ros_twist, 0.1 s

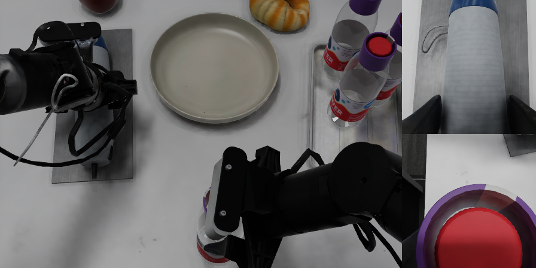R 200 -29 130, 1 59 -81, 100 0 0, 56. L 399 192 36, 43 12 -89, 25 -97 -1, 54. Camera 30 -34 688, 45 7 -89, 16 -99 0

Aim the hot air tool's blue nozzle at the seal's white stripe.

right_twist: {linear: {x: -0.003, y: -0.004, z: -0.025}, angular: {x: 0.00, y: 0.00, z: 0.00}}
right_gripper: {position: 0.035}
left_twist: {linear: {x: 0.009, y: -0.009, z: 0.036}, angular: {x: 0.00, y: 0.00, z: 0.00}}
left_gripper: {position: 0.030}
